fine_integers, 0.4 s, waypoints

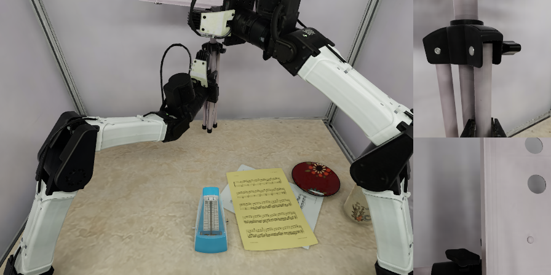R 455 -17 537, 82 57 10, -4 -12 99, 3. L 520 -9 344, 89 -41 20, -41 -91 -4, 12. Camera -181 6 666, 77 1 -64, 0 -100 -1
45458,-1750,53740,8779,15271,17637,315,52025,-900,34370,17677,-4329,21783,1225

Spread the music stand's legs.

45041,-2007,55545,8466,14609,18117,0,51470,-387,32987,18776,-3691,20801,0
